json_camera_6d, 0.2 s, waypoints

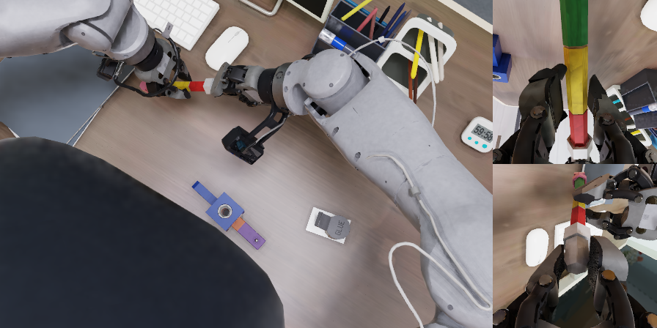R -44 -138 799, -71 -12 69, -61 -36 -70, 23. L -122 -150 865, 37 29 88, 34 -93 16, 20. Camera 967, 0 -18 -98
{"right": {"position": [-0.044, -0.138, 0.799], "rotation": [-0.335, 0.925, -0.180, -0.615, -0.359, -0.702], "gripper": 0.023}, "left": {"position": [-0.122, -0.150, 0.865], "rotation": [-0.866, -0.240, 0.438, 0.340, -0.926, 0.164], "gripper": 0.020}}

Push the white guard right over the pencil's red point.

{"right": {"position": [-0.048, -0.134, 0.801], "rotation": [-0.328, 0.926, -0.187, -0.614, -0.360, -0.703], "gripper": 0.000}, "left": {"position": [-0.112, -0.145, 0.857], "rotation": [-0.850, -0.237, 0.470, 0.350, -0.922, 0.168], "gripper": 0.000}}
